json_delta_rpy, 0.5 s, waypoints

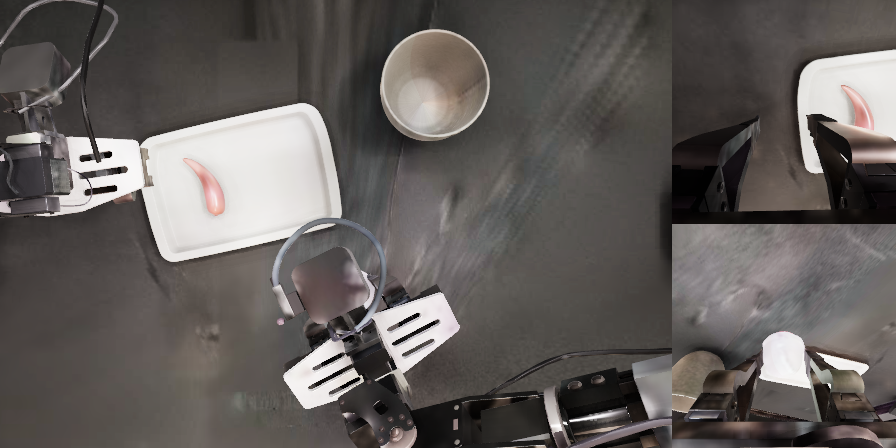R -61 -17 87, 42 17 -89, -48 88 -6, 43. L 52 229 53, 5 -9 -99, 12 -99 9, 38. Camera -2 0 719, 2 0 -100, 0 -100 0

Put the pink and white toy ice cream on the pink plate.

{"right": {"position": {"x": 122.4, "y": 63.4, "z": 18.6}, "rotation": {"roll": 2.8, "pitch": 0.6, "yaw": -2.8}, "grip": 0.00}, "left": {"position": {"x": 0.8, "y": 2.0, "z": -6.6}, "rotation": {"roll": -1.1, "pitch": 1.9, "yaw": 0.5}, "grip": 0.56}}
